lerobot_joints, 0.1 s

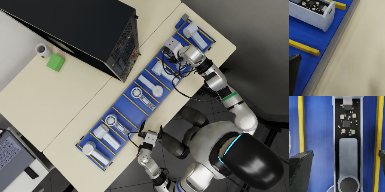R joints -78 -33 15 57 22 81 14, 399 -208 75, 36 -1 -93, 6 -100 3, 58. L joints 4 48 4 -24 -24 23 -57, 227 123 68, 39 -78 -49, -90 -44 -1, 82. Camera 329 79 867, 4 -4 -100, -73 -69 0
{"right_j1.pos": -77.5, "right_j2.pos": -32.6, "right_j3.pos": 15.1, "right_j4.pos": 57.1, "right_j5.pos": 21.5, "right_j6.pos": 81.2, "right_j7.pos": 14.5, "right_grip.pos": 71, "left_j1.pos": 4.4, "left_j2.pos": 48.2, "left_j3.pos": 3.7, "left_j4.pos": -24.3, "left_j5.pos": -24.5, "left_j6.pos": 22.9, "left_j7.pos": -57.4, "left_grip.pos": 100}

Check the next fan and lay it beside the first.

{"right_j1.pos": -76.9, "right_j2.pos": -29.9, "right_j3.pos": 15.4, "right_j4.pos": 64.9, "right_j5.pos": 19.7, "right_j6.pos": 73.4, "right_j7.pos": 14.2, "right_grip.pos": 56, "left_j1.pos": 4.4, "left_j2.pos": 48.2, "left_j3.pos": 3.7, "left_j4.pos": -24.3, "left_j5.pos": -24.5, "left_j6.pos": 22.9, "left_j7.pos": -57.4, "left_grip.pos": 100}
